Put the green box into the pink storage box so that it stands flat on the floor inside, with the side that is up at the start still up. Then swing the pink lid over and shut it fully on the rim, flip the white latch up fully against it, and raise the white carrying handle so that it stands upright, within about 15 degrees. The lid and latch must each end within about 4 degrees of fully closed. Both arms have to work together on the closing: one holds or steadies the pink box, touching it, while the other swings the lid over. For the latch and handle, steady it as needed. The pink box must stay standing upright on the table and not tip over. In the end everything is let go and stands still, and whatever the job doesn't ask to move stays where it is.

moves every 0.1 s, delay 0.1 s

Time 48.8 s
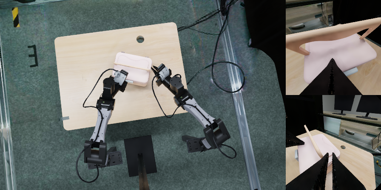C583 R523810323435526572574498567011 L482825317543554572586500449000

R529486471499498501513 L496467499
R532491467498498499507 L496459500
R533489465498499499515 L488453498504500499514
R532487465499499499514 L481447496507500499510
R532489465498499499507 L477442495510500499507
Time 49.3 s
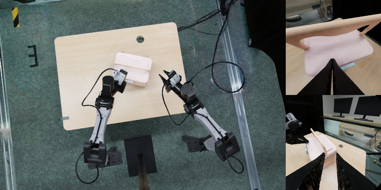C583 R534802312434523572574499568037 L479825313542563565586495450012

R523497476498499498500 L470436493512500499512
R513505486497499498500 L471431492515501498513
R505512493496498497500 L483429499518502498507
R503516495496498497500 L488426500520503498500
R504513496497499497500 L497431504520504498500
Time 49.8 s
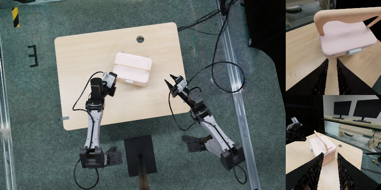C583 R539798307434522572573500568037 L467823307539568562588492453023

R504511497498499497500 L492431504520504498514
R503509497 L489429505521503499514
R502504498 L493429507522503499507
R501500498 L499429510523503499500
R501497499 L500429509523504499500
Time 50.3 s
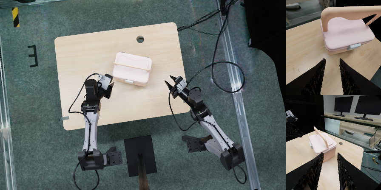C583 R540802307434526570573499569037 L462822304540569561588490453037

R501496499 L497430509523503499500
R501496499 L494429508522503500500
R500497500 L494429509523502500500
L496429508522503500500
L496431508522503500500
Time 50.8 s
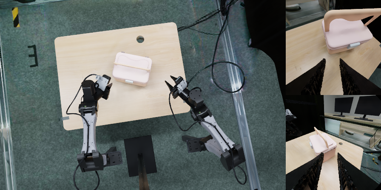C583 R540801306434526570573499569037 L460820303541568561588490453037

L496431508522503500500
L497432509522503500500
L500433510523503501500
L502433511523503501500
L503434511523502501500
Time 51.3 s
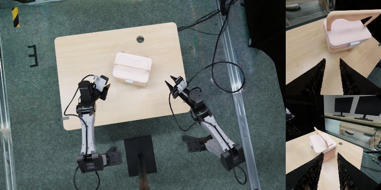C583 R540801306434526570573499569037 L458819302541568560587489452037

L503435512522502501500
L502436512522502501500
L502442511520502501500
L502457509516502501500
L501476509511501500500
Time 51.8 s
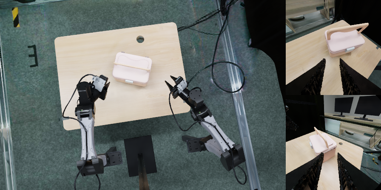C583 R540801306434526570573499569037 L458805303542559569586496450037

L500492508506500500500
L499499506
L499502504
L499504502
L499505501
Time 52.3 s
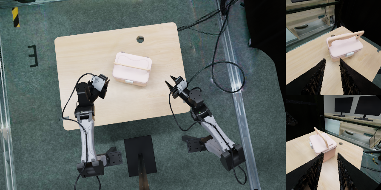C583 R540801306434526570573499569037 L459801305543554573586500449037

L499506500
L499506500
L499506500
L499506500
L499506500
L499506500
L499506500
L499506500
L499506500
L500505500
L500504499
L500503499
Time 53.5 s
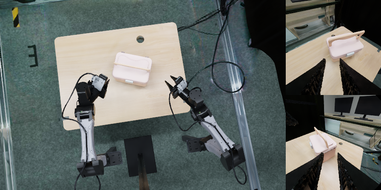C583 R540801306434526570573499569037 L458802305543555572586500449037

hold
hold
hold
hold
hold
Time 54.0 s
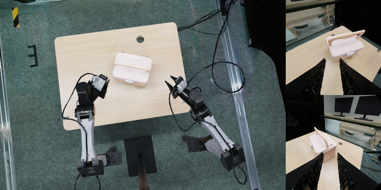C583 R540801306434526570573499569037 L458803305543555572586499449037

hold
hold
hold
hold
hold
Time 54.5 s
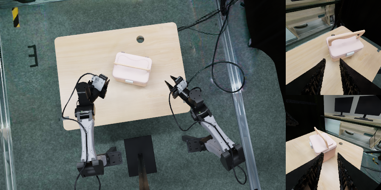C583 R540802306434526570573499569037 L458803305543555572586499449037

hold
hold
hold
hold
hold
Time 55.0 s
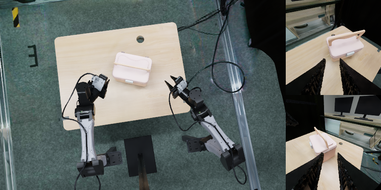C583 R540802306434526570573499569037 L458803305542555572586499450037

done
